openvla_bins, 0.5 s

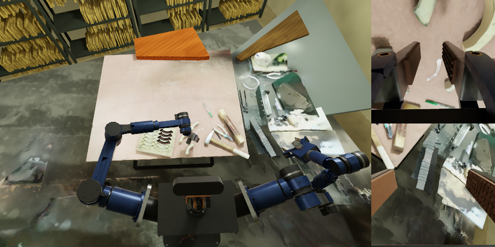R 536 107 1051, -1 -15 99, 77 -63 -8, 74. L 55 103 1383, 17 20 96, -86 -45 24, 26. Camera 1332, 0 -46 -89

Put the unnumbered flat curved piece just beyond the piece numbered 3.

128 128 128 128 128 128 252 118 144 118 129 126 125 150
